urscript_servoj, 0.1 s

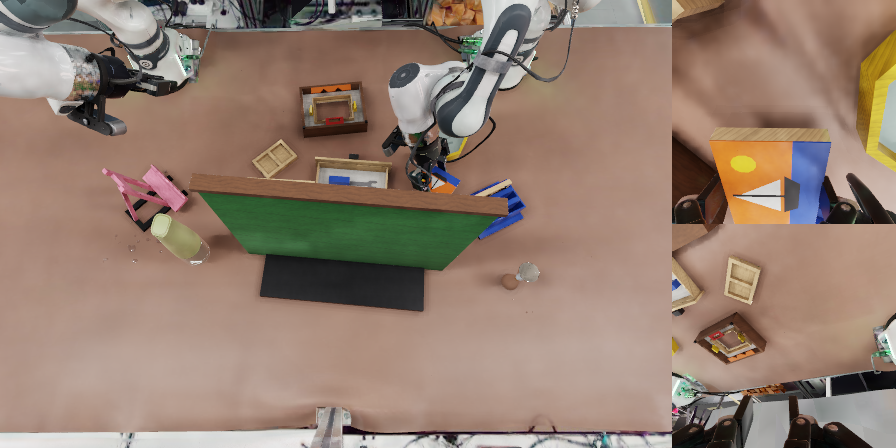R joints 13 -17 -4 -129 28 84 30, 309 -341 358, -52 39 -76, -45 -88 -15, 31. L joints -41 15 -1 -140 48 144 43, 391 287 47, 27 35 -90, -80 59 -1, 75. Camera 870 30 1042, -34 -1 -94, 0 100 -2
servoj([0.2349, -0.2953, -0.0761, -2.2431, 0.4809, 1.4651, 0.5286]) # right
rq_move(163) # right
servoj([-0.7111, 0.2584, -0.0111, -2.4458, 0.8310, 2.5091, 0.7480]) # left
rq_move(30) # left

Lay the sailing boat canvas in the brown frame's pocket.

servoj([-0.7042, 0.2236, -0.0168, -2.4689, 0.8084, 2.5088, 0.7757]) # left
rq_move(150) # left
